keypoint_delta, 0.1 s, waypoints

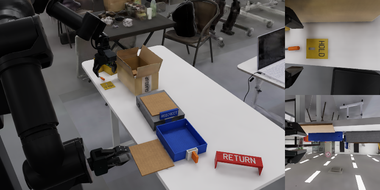R -64 708 669, 93 -1 37, -1 -100 0, 31. L -202 703 1242, 1 100 0, -87 1 -50, 85. Camera 761, 0 56 83, 100 0 0

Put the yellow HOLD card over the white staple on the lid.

R500499501501497498501506498 L499523499493498498501500503
